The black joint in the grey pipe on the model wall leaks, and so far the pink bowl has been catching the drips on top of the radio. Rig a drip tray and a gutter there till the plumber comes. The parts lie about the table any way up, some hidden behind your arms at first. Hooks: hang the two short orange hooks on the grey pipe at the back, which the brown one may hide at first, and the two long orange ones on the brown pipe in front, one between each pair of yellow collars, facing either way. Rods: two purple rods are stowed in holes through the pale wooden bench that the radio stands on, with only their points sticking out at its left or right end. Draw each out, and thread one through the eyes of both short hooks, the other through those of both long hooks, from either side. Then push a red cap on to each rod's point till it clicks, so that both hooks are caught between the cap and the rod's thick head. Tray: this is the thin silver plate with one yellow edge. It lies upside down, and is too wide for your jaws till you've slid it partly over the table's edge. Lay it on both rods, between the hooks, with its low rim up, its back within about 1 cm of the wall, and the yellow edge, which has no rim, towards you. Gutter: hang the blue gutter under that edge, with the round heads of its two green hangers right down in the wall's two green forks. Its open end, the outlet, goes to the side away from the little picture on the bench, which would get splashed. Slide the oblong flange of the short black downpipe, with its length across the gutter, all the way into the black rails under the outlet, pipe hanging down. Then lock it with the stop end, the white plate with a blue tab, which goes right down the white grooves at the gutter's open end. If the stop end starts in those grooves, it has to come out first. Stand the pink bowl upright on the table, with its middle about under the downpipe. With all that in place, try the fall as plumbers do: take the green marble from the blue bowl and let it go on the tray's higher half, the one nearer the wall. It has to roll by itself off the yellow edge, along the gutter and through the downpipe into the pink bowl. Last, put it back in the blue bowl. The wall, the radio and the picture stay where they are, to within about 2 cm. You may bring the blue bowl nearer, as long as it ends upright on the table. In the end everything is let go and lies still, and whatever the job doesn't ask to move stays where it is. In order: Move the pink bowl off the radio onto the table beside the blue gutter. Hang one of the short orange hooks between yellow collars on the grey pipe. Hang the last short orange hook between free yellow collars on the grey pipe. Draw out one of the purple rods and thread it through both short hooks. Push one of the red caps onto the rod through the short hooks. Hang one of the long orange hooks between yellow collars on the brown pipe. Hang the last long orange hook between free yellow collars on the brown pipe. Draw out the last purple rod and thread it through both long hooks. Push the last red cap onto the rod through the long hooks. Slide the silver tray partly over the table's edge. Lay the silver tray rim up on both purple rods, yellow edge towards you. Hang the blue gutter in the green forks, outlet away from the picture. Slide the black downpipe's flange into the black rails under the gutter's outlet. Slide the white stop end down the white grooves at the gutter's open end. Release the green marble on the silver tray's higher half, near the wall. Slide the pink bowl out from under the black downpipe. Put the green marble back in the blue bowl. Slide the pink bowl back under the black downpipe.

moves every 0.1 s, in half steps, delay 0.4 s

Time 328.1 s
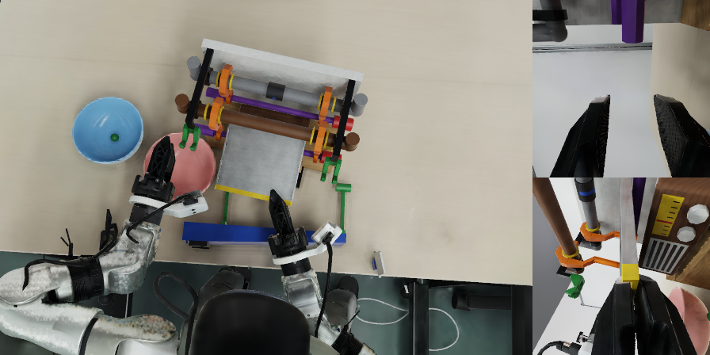C575 R504700298472476593508596527003e548713222 L463697319524502597498600498031e422673254

hold
hold
hold
R507494517494500503498
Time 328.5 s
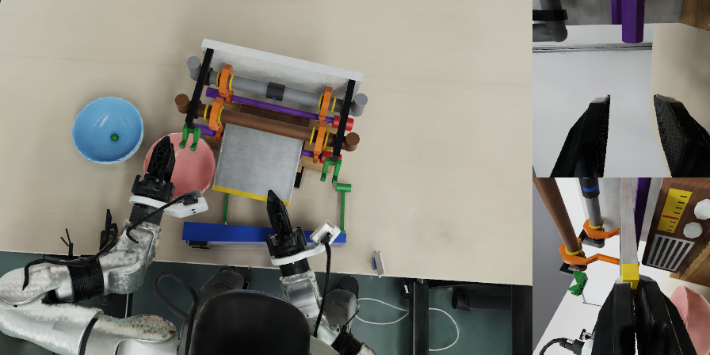C575 R503699298471475592507596528003e548713223 L463697319524502597498600498031e422673254

R511486533488502504498
R519484548482504505498
R524484553480504505498
R521490548484504504498
R518498542490502503498
R517510532494502503498
R514514526
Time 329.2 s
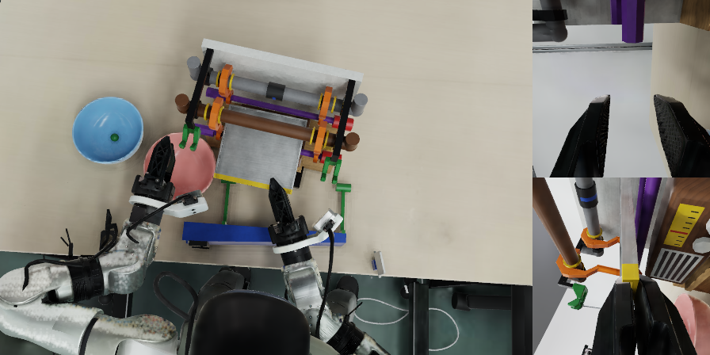C575 R505695304472481594506597522003e549713228 L463697319524502597498600498031e422673254

R510512517
R508506511
R507502507498502500514
R507500505500502500514
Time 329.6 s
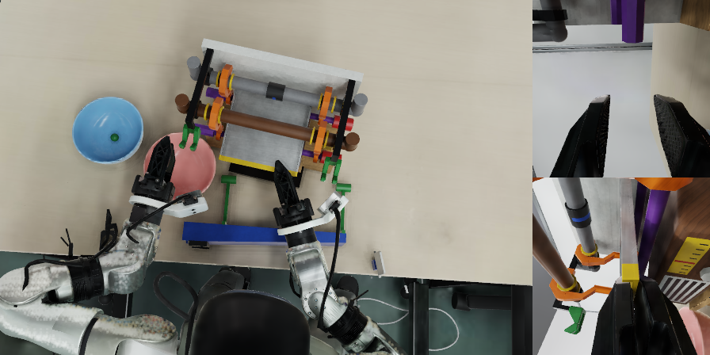C575 R507696310473484595504598518003e549712232 L463697319524502597498600498031e422673254

R507502505498502500510
R505506503
R503506504
R502504502
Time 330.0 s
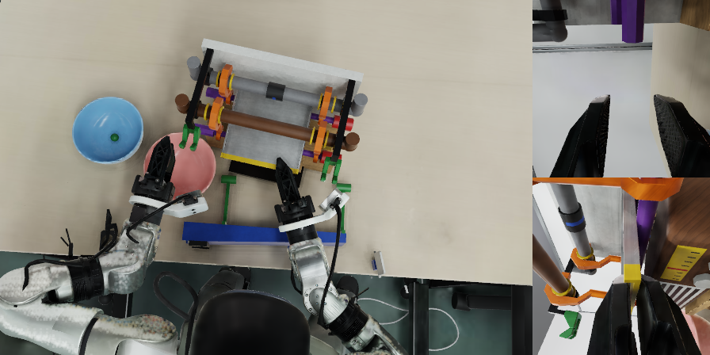C575 R507695311473483595504598519015e549712233 L463697319524502597498600498031e422673254

hold
R504504485
R508506471
R508504460e504502455
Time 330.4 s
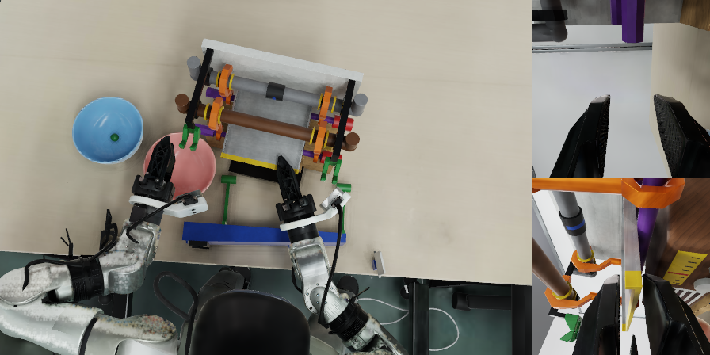C575 R508696311473484595504598518016e549712232 L463697319524502597498600498031e422673254

R507498463e502502457
R506496469
R505494475
R503498479
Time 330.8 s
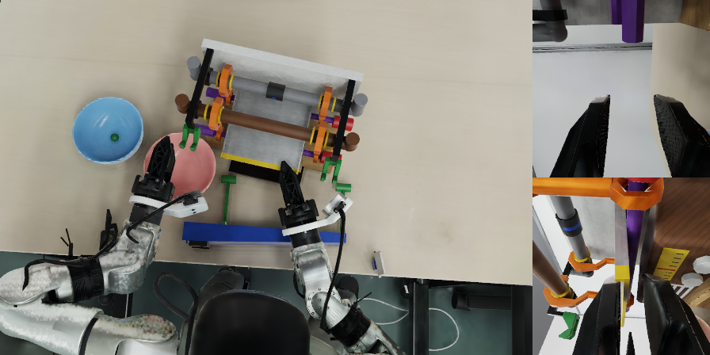C575 R509698307475486596503599516016e550712229 L463697319524502597498600498031e422673254

R501498480
R499500480
R501500480
R501500482
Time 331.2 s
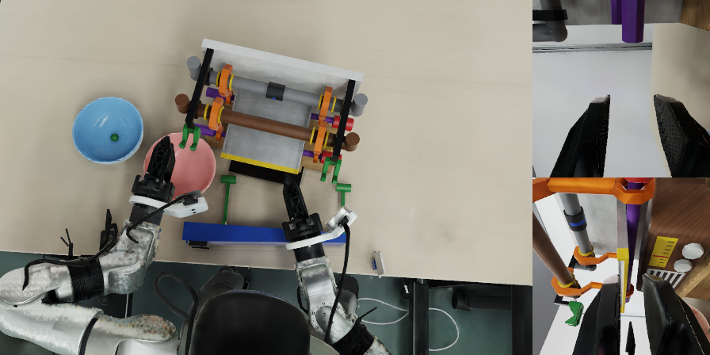C575 R511698303474485595503599517016e551712223 L463697319524502597498600498031e422673254

R500500486
R497498490
R497500494
R497500494
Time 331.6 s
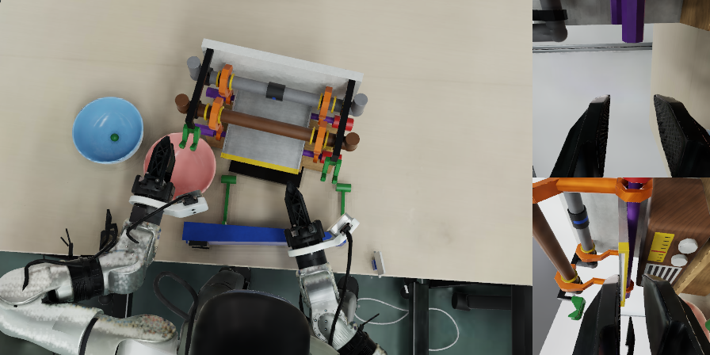C575 R511698300474485595503599517016e551711221 L463697319524502597498600498031e422673254

R497502496
R497502496
R497500496
hold
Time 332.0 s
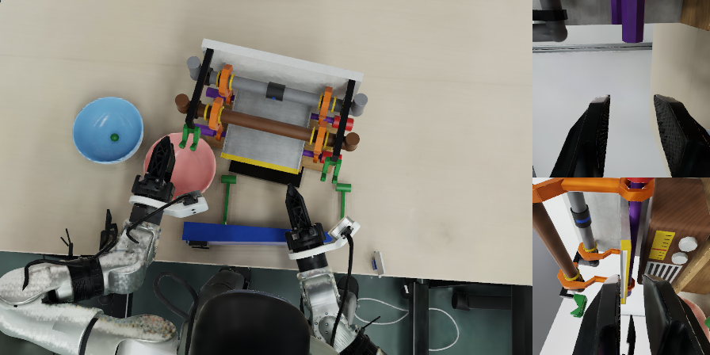C575 R511698300474484595503598517016e552711220 L463697319524502597498600498031e422673254

hold
hold
hold
R516496488503500492500 L499506494492502497509
R534494473504498483500 L499510490481506497509
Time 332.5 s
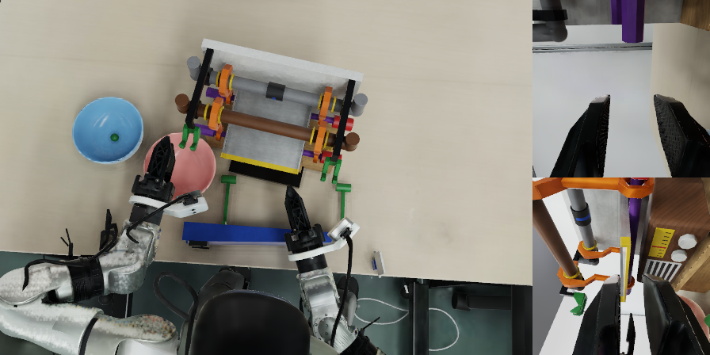C575 R511698299474484595503598517016e553711219 L463697319524502597498600498031e421673253

R551486460505496477500 L500514484473508494505
R558478455505494477500 L502516484470510490500
R560476455505494479500 L504518483470510488500
R563476459502494484500 L504518483470510490500
R567480460500494488500 L502518484470508490500
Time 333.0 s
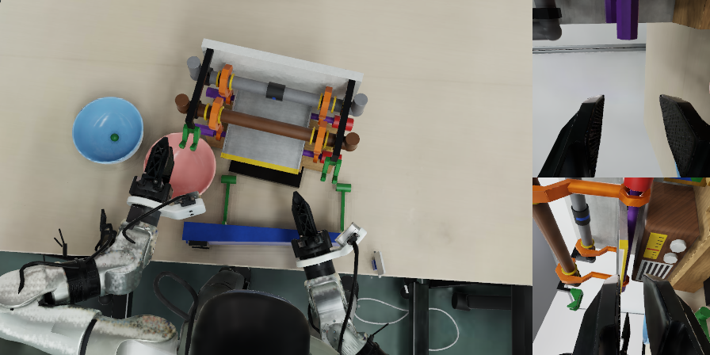C575 R516698295471486595513597518016e559706215 L462698317526510596498600490040e421669252

R570482464499496490500e539394464 L501518482470508490500
R575488473497498496500e516410459 L503518481468508490500
R578492479498500498500 L503518481468508490500
R580498482496500499500 L504518483470508490500
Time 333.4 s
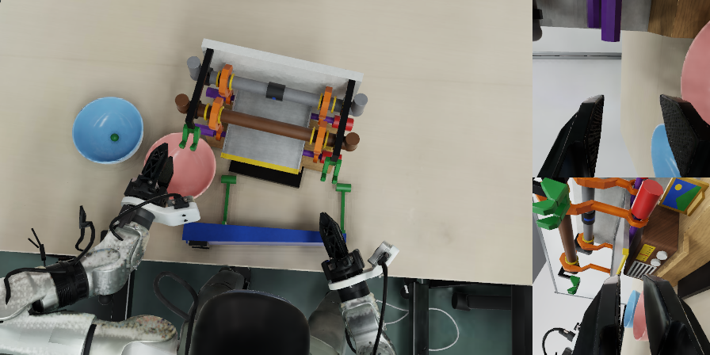C575 R527697286464492593526595518016e569692207 L463701314532524591502596474040e421661249

R585506484496500499500e369624448 L507518481468508490500
R582524480490494497500 L507518479466508491500
R566530478486494500500 L508514483471506492500
R568532482487500508500 L510514482470508490500
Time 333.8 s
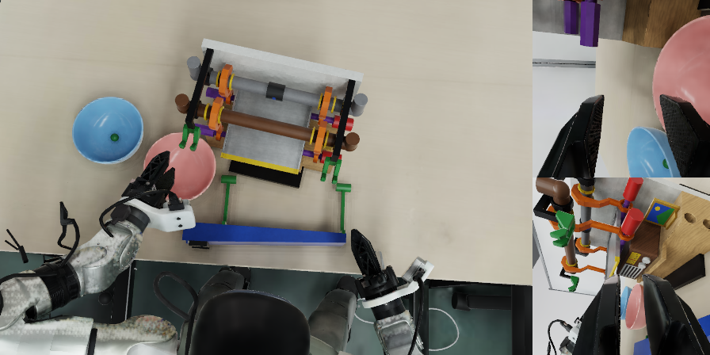C575 R540696281467493594525596516016e567685199 L464704311539539583505590456040e422656247

R575526489492506517500 L513514478468508490500
R568522492496506517500e513510522 L512510482473506492500
R570524494501508518500 L514510482475506494500
R576528497505510521500 L516512482475506494500
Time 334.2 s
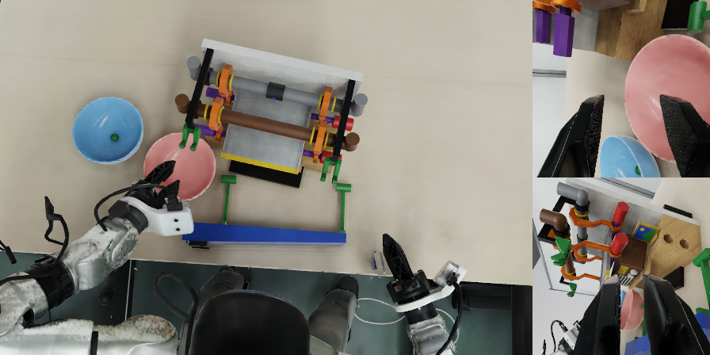C575 R551700279464496593525596514016e554700197 L466707307546551573505580440040e422653245

R585532498505512523500 L520512481473506492500
R577530499507512523500 L527514476466506489500
R566528499509510521500e518508538 L534516471460508488500
R542518496506508513500e508508527 L540518466458510488500
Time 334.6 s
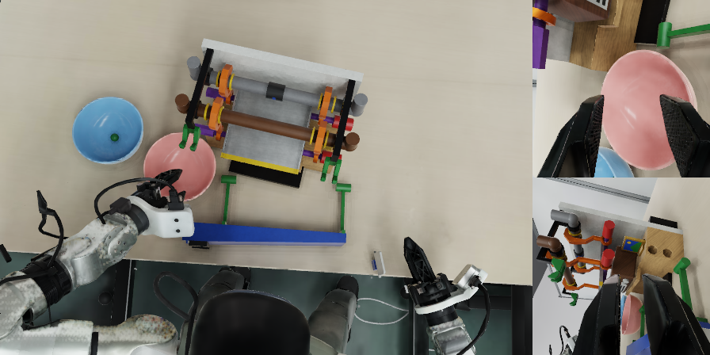C575 R562705279467493594515598513016e556702202 L469709303551561561504569428040e422653245

R525506494503506508500 L544518465456510490500
R513496492501506504500 L548520465456508490500
R512494496 L549520463456508490500
R512490496 L549520463458508492500
